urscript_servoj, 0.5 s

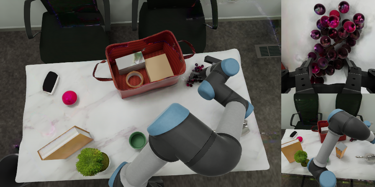R joints -228 -57 99 -131 -74 -28, 564 -327 30, 19 20 -96, -32 -91 -25, 47. Camera 205 34 1104, 28 -4 -96, -12 -99 1
servoj([-3.9821, -0.9905, 1.7226, -2.2802, -1.2920, -0.4920])
rq_move(113)

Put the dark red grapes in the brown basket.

servoj([-4.0056, -1.0781, 1.6888, -2.1532, -1.2929, -0.5165])
rq_move(125)
